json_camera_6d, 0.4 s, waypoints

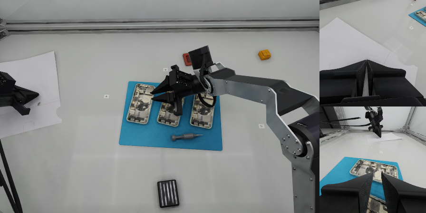R -17 -35 667, -87 21 45, -3 -93 38, 21. L -427 -40 698, 41 -13 90, 78 57 -26, 4. Camera 636, 0 -41 -91
{"right": {"position": [-0.017, -0.035, 0.667], "rotation": [-0.500, -0.312, -0.807, -0.030, -0.926, 0.377], "gripper": 0.021}, "left": {"position": [-0.427, -0.040, 0.698], "rotation": [0.484, -0.808, -0.336, 0.775, 0.574, -0.263], "gripper": 0.004}}

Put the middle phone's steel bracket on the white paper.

{"right": {"position": [-0.017, -0.035, 0.667], "rotation": [-0.501, -0.312, -0.807, -0.030, -0.926, 0.377], "gripper": 0.020}, "left": {"position": [-0.427, -0.041, 0.698], "rotation": [0.484, -0.808, -0.336, 0.775, 0.574, -0.263], "gripper": 0.015}}
